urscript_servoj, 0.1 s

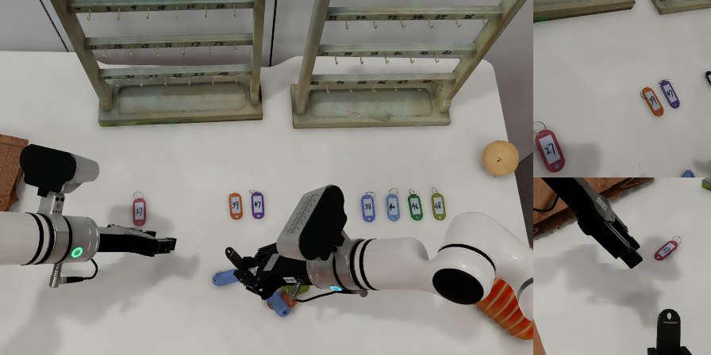R joints 37 83 -141 -99 79 37 -6, 292 -3 133, 13 67 -73, 83 -48 -29, 20. L joints -34 -72 143 89 -97 -35 -5, 337 127 125, 19 -52 -83, -37 -82 43, 36. Camera 151 3 866, 36 -5 -93, -2 -100 4
servoj([0.6372, 1.4547, -2.4599, -1.7299, 1.3740, 0.6444, -0.0967]) # right
rq_move(172) # right
servoj([-0.6002, -1.2500, 2.4889, 1.5481, -1.7007, -0.6043, -0.0953]) # left
rq_move(107) # left

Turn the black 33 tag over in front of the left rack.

servoj([0.4618, 1.4371, -2.3982, -1.7094, 1.6534, 0.5659, -0.4703]) # right
rq_move(192) # right
servoj([-0.4311, -1.2733, 2.3691, 1.5635, -1.8871, -0.6458, 0.2552]) # left
rq_move(106) # left
